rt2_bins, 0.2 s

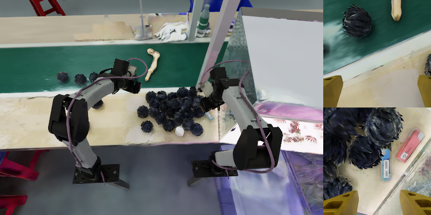R 277 -273 143, 25 -1 -97, 43 -90 12, 43. L 438 127 121, 56 -15 -82, -37 -92 -8, 84. Camera -129 -18 865, 49 -2 -87, -5 -100 0

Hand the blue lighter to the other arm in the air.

0 129 122 107 122 136 142 140 110 124 136 130 124 104 137
